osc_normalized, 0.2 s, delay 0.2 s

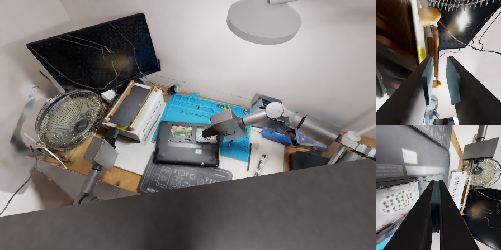R 406 -133 108, 11 81 -57, 13 56 82, 0. L 470 247 118, 94 -35 1, -1 0 100, 17. Base. Head -9 60. Camera 76 -10 781, 49 -7 -87, -15 -99 0

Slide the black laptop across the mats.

[0.230, 0.090, -0.090, -0.224, -0.047, -0.025, 1.00, 0.000, 0.000, 0.000, 0.000, 0.000, 0.000, 0.60, 0.000, 0.000, 0.000, 0.000, 0.000]
